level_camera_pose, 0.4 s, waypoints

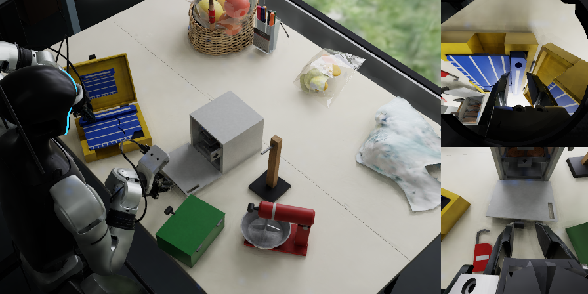R -131 1165 874, 53 66 53, 71 -1 -70, 35. L -340 1150 1080, 33 94 13, -35 -1 94, 30. Camera 1200, 0 76 65, 100 0 0
R467791469553566553571499430035 L415787520533594513465499594030

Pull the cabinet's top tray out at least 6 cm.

R473788467545568558581497441036 L415787520534593513466499594029
